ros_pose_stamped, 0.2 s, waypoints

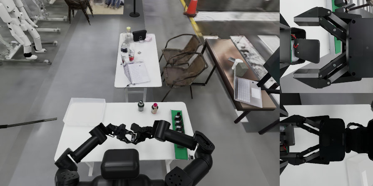R 387 -53 183, 14 60 -79, 97 -23 -1, 75. L 391 -43 149, -20 -84 -51, -97 23 0, 55. Camera -62 -56 1307, 62 -4 -78, -3 -100 3
right_pose: {position: {x: 0.3868, y: -0.0533, z: 0.1830}, orientation: {x: -0.743, y: -0.586, z: -0.252, w: 0.203}}
right_gripper: {position: 0.0753}
left_pose: {position: {x: 0.3914, y: -0.0432, z: 0.1488}, orientation: {x: 0.542, y: -0.680, z: 0.306, w: 0.387}}
left_gripper: {position: 0.0554}

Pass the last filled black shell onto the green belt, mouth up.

right_pose: {position: {x: 0.3892, y: -0.0537, z: 0.1848}, orientation: {x: -0.743, y: -0.586, z: -0.253, w: 0.201}}
right_gripper: {position: 0.0762}
left_pose: {position: {x: 0.3913, y: -0.0432, z: 0.1486}, orientation: {x: 0.542, y: -0.680, z: 0.306, w: 0.387}}
left_gripper: {position: 0.0144}
